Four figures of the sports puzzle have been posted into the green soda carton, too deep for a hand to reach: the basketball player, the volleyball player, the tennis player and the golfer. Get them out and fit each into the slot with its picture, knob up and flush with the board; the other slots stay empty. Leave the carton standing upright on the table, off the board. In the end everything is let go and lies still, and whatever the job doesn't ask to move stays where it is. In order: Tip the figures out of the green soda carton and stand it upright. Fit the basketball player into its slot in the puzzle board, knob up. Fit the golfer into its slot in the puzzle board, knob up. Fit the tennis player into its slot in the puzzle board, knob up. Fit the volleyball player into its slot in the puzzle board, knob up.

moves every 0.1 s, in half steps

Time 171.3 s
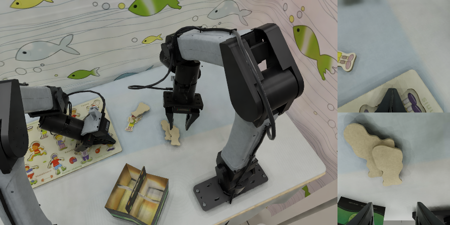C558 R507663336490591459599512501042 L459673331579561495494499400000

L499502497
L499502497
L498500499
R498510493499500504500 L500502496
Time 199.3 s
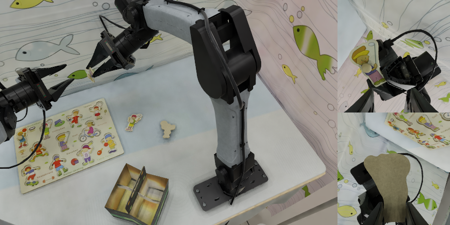C558 R448630360420544460558542431023 L435625355569514571469417547035

R485490500490492515500 L510542497484500492500
R487496506494496510500 L510540497486500492500
R488498508494496509500 L510542497485500494500
R488500508495498507500 L510542497485500494500
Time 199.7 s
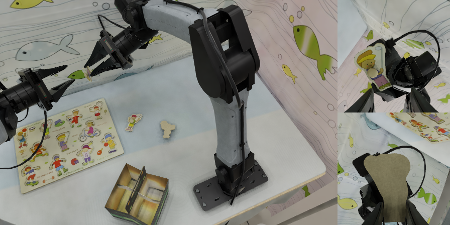C558 R448628359419539457558544431023 L435626355569515571468419548035

R492502505496498505500 L507536498487500495500
R495502502 L504524500493500497500
L503510499
L501504498
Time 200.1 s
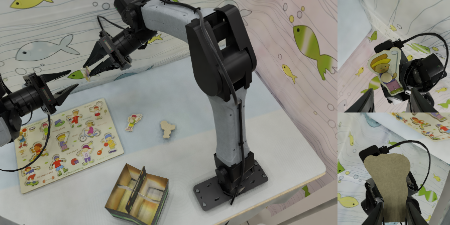C558 R447629360418537455557543431023 L436631355570517570466422553035

hold
hold
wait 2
L507502503
L514504508504502500500
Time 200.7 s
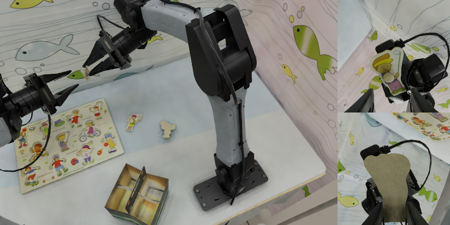C558 R446628360418536455557544431023 L437631355570516570467421552035

L525506514506502500500
L528510515504502500500
L524510516
L519508516
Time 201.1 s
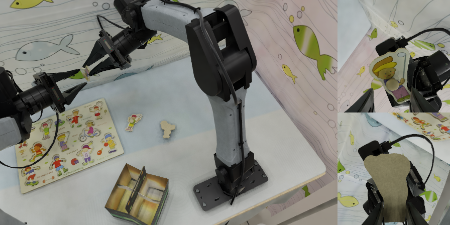C558 R446628360418536455557544431023 L441632357571514568468419550035

L513504516
L511502517
L504498512
L501496509
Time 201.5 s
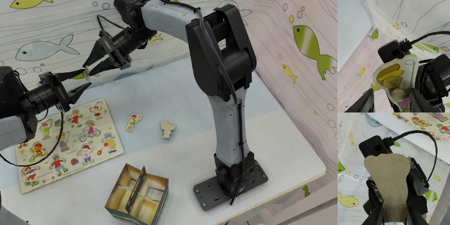C558 R446628360418536455557544431023 L443634359571515569467421551035

L497492507
L498492506
L498492506
L498492506
L498492506
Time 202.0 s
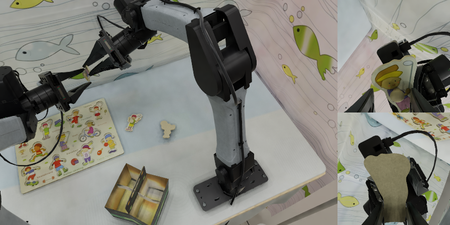C558 R446628360418536455557544431023 L443633359571515569467420551035

L500492504
L500492504
L500492504
L499492504
L499494504
L499494504
hold
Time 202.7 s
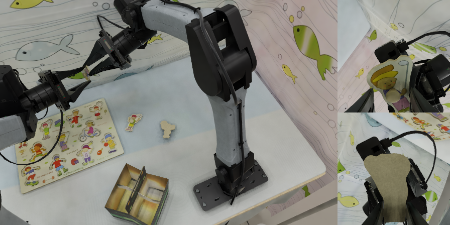C558 R446628360418536455557544431023 L443633360571515569468420550035

hold
hold
hold
R500500500500500500490 L501502498
L499500497
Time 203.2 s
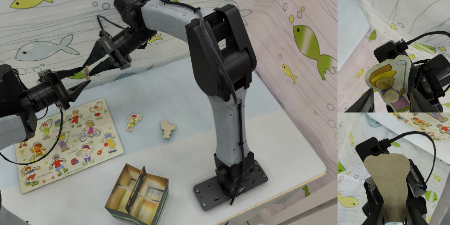C558 R446628360418537456557544431023 L443632360571515569468420550035

L499500497500500500464
L499500497500502500464
L499500497500500500487
L499500497500500500489
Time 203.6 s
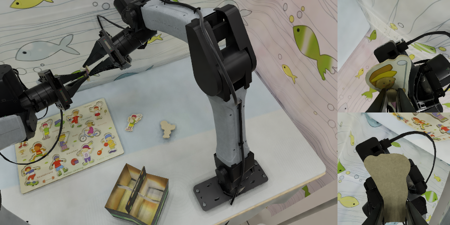C558 R446628360418537456557544431023 L443632360571515569468420550011

L501500498500502500489
L501500498500502500489
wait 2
R500500500500500500522
R500500500500500500522
R500500500500500500515
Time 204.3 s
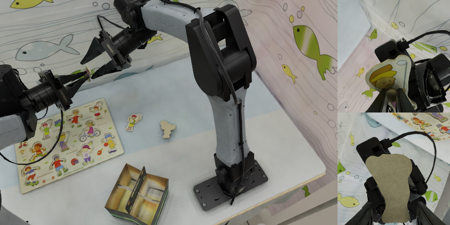C558 R446628360418537456557544431044 L443633359571515569468420551011

hold
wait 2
R507498505
R513498510
R531498521501500496500 L496500499
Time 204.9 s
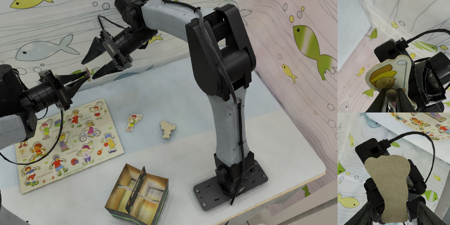C558 R448629360419537455558541430045 L443632359572514568468420550011

R543496528505498498500 L494500498
R547514512522496483490 L488502491500498504490
R547534490538494470490 L482504486501496509490
R552554460551492447495 L468516488510490536490
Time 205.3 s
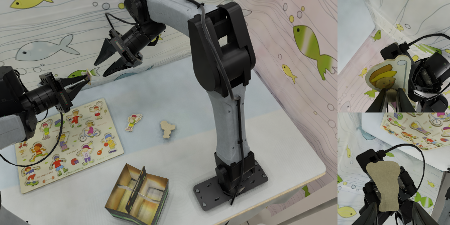C558 R455633363424549458562539432035 L443636358571519567469422555011

R567562438557492432500 L458524488519484561490
R579564424564488424500 L449528489530488589490
R593570427566490418500 L442536490534492606490
R608578437569490417500 L439546487530502615490
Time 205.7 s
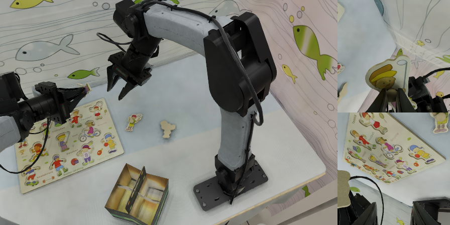C558 R463642350447579469578532447035 L440642354562537569492416553011

R617580447573490419500 L436548482524510619490
R624574452576486422500 L439548476518522619490
R630568458579484425500 L440542472514532617490
R629560467579478434500 L443536469507542614490
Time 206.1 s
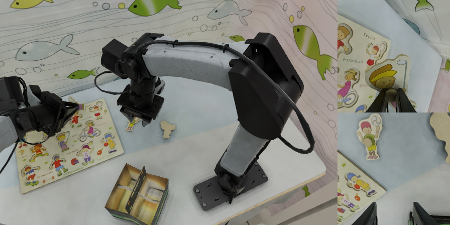C558 R479655337484599494593513466035 L433652348542563565540423549011

R625552476579476441500 L447534464501548612490
R600534492566480457500 L445526464496554608490
R576518504555486470500 L444522461493558605490
R545500516538494485500 L442516462489564599490
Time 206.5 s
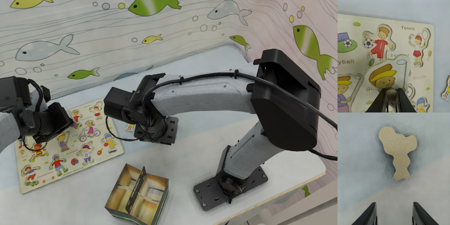C558 R495664331509597524598495483035 L428660339520585549586461533011

R528494517526498493500 L442512462484566595490
R516492515518500498500 L447510466481560581490
R514494508511500498500 L453514471480554567490
R513494505510500497500 L465520480482536547490
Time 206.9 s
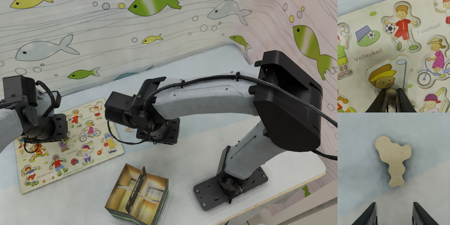C558 R496664332511595530598494483035 L423663334502593536600496506011

R514496503509500499500 L475530486485522528490
R512496503507500498500 L485528490487510516490
R507498503 L490520492490504509490
R504498501 L493508495495502507490
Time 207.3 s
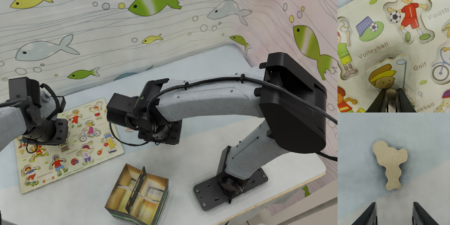C558 R497663333511594533598495483035 L422667333498595530600503498011

L494504498498500506490
L494500498
L494500498
L494500498
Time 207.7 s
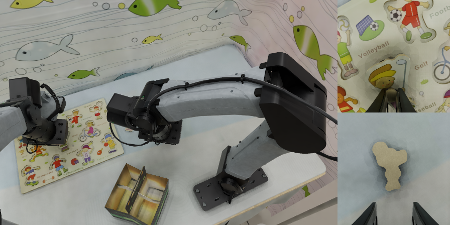C558 R498663333511593534598494483035 L421667333497596529600504498011

L496500499
hold
hold
hold
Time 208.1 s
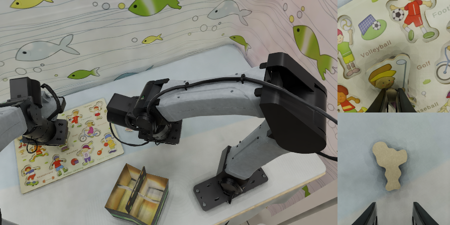C558 R498663333511593534598495483035 L421667332495596529600506498011

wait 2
L503508499496500499490
L504514500493502497490
L504514500491502496490
L502510501495500496490
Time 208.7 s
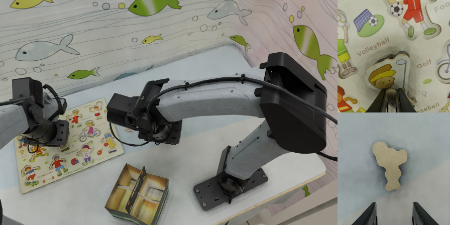C558 R498663333511593534598495483035 L421669332496597526600505498011

L501504503
L502504501499500497490
L502508501
L501510498496500499490
L501512498
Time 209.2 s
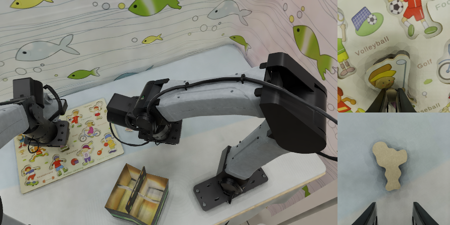C558 R498663333511593534598495483035 L421669332496597524600505498011

L501510498
L503508497
L503506497497500497490
L504508495
L503508497
L501506496
L501506496
L501506496
L501506496
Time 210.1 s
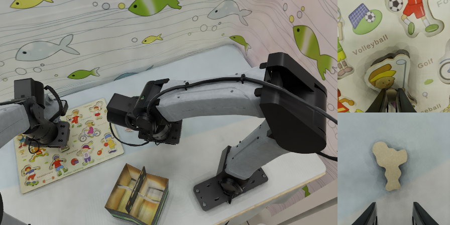C558 R498663333511593534598495483035 L421670331496597523600504497011

L501504496
hold
hold
R500516504 L503504499498500499514
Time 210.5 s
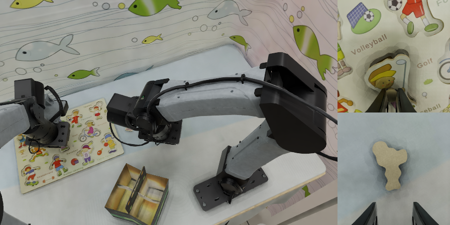C558 R498663333511594534598495483035 L422671331497597523600504497012

R502530511 L503504497
R504544517 L501506498498500499508
R505552519 L499504497
R510548519496500494500 L501504498
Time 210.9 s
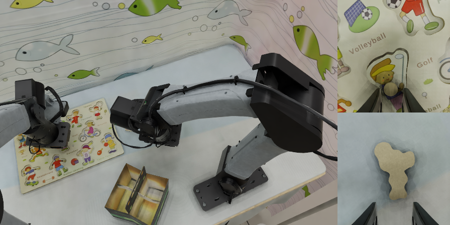C558 R497668334508593535599498483035 L422671331497597522600504497021

R513540516497500492500 L501504498
R509532514496500494500 L499488502504500501504
R508528512498500495500 L499472508510500502500
R509522510498500495500 L497456512516500504500
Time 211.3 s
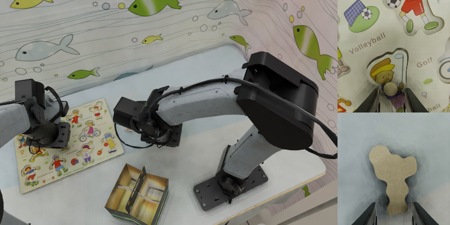C558 R498673336509594534599497483035 L422671331497597523600504497025

R508514507 L498440516522500504500
R506510507 L497450514517500505500
R504510506 L499468508512500503500
R504510506 L499484504506500502500
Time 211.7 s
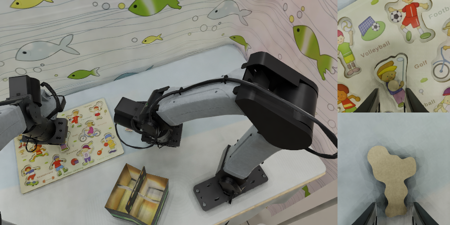C558 R498674336509594534599496484035 L421666333496596529600505498025

R504510506 L499484504506500502500
R505508504 L499486504506500502500
R501504503 L499484504506500502500
L499486504
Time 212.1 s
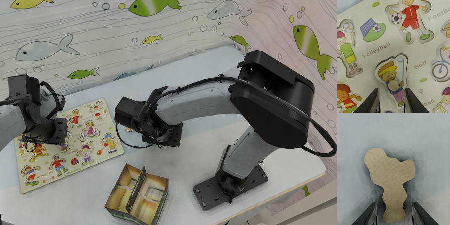C558 R498675336511594533598495483035 L421665333496595530600505498025

L499492502
L497496501
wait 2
L500500500499490497500
L499500502498480493500
